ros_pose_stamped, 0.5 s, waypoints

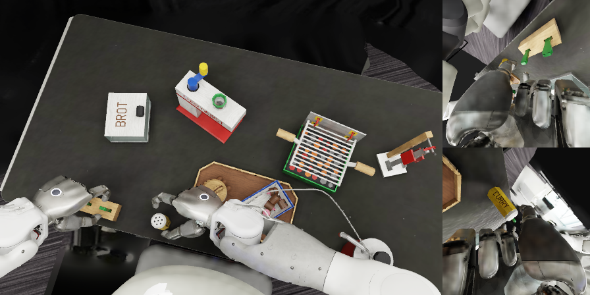R 263 184 79, -45 54 -72, -78 -62 2, 59, tips -49 -66 203, -45 -136 202, -17 -80 100, 3 -81 93, 21 -87 83. L 239 334 103, 1 -26 -97, 100 3 0, 30, tips -36 83 198, -34 121 198, -12 80 100, 7 81 93, 26 87 83. Camera 251 30 972, 25 9 -96, 33 -95 0
right_pose: {position: {x: 0.2631, y: 0.1837, z: 0.0794}, orientation: {x: -0.834, y: 0.404, z: 0.343, w: 0.157}}
right_gripper: {position: 0.0591}
right_thumb: {thumb_x: -0.0489, thumb_y: -0.0665, thumb_z: 0.2028}
right_index: {index_x: -0.0448, index_y: -0.1357, index_z: 0.2025}
right_middle: {middle_x: -0.0172, middle_y: -0.0800, middle_z: 0.0997}
right_ring: {ring_x: 0.0031, ring_y: -0.0813, ring_z: 0.0935}
right_little: {little_x: 0.0213, little_y: -0.0870, little_z: 0.0829}
left_pose: {position: {x: 0.2390, y: 0.3337, z: 0.1034}, orientation: {x: 0.691, y: 0.711, z: -0.090, w: 0.094}}
left_gripper: {position: 0.0297}
left_thumb: {thumb_x: -0.0356, thumb_y: 0.0834, thumb_z: 0.1978}
left_index: {index_x: -0.0339, index_y: 0.1215, index_z: 0.1983}
left_middle: {middle_x: -0.0125, middle_y: 0.0797, middle_z: 0.1004}
left_ring: {ring_x: 0.0074, ring_y: 0.0815, ring_z: 0.0934}
left_little: {little_x: 0.0256, little_y: 0.0872, little_z: 0.0826}

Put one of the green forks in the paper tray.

right_pose: {position: {x: 0.3490, y: 0.0414, z: 0.1511}, orientation: {x: -0.739, y: 0.483, z: 0.400, w: 0.245}}
right_gripper: {position: 0.0621}
right_thumb: {thumb_x: -0.0488, thumb_y: -0.0667, thumb_z: 0.2028}
right_index: {index_x: -0.0447, index_y: -0.1354, index_z: 0.2025}
right_middle: {middle_x: -0.0171, middle_y: -0.0799, middle_z: 0.0998}
left_pose: {position: {x: 0.2388, y: 0.3337, z: 0.1033}, orientation: {x: 0.691, y: 0.711, z: -0.090, w: 0.094}}
left_gripper: {position: 0.0320}
left_thumb: {thumb_x: -0.0355, thumb_y: 0.0837, thumb_z: 0.1977}
left_index: {index_x: -0.0336, index_y: 0.1207, index_z: 0.1981}
left_ring: {ring_x: 0.0075, ring_y: 0.0813, ring_z: 0.0935}
